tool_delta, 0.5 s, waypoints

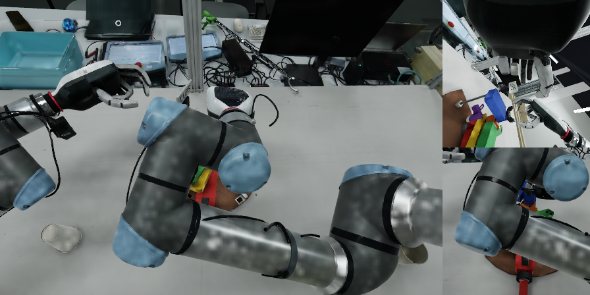R 3 562 411, -49 87 8, 19 1 98, 75, tips -28 93 199, -27 182 198, -52 159 185, -19 106 114, -62 116 85. L -187 478 435, 89 -37 -27, -31 -7 -95, 59, tips -66 -93 182, -64 -171 185, -84 -159 173, -37 -102 119, -79 -117 77. Camera 844, 4 86 50, 100 -5 0

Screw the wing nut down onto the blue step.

R490501502502550496509t500500500i500500500m500500500r500500500 L500500500500500500501t500499500i500501500r500500500
